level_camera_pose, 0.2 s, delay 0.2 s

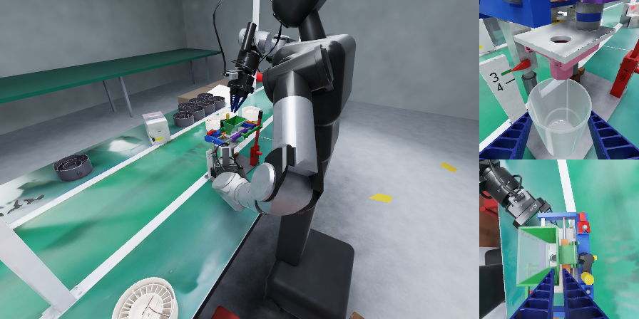R -25 331 858, -32 85 -42, -79 1 61, 13. L -58 545 764, -10 26 96, 99 1 11, 67. Camera 644, 0 56 83, 100 0 0
R494583464468585458421501561013 L486636441490526596599501511067

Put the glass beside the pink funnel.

R494583464468585458421501561012 L486636445490526596599501510026
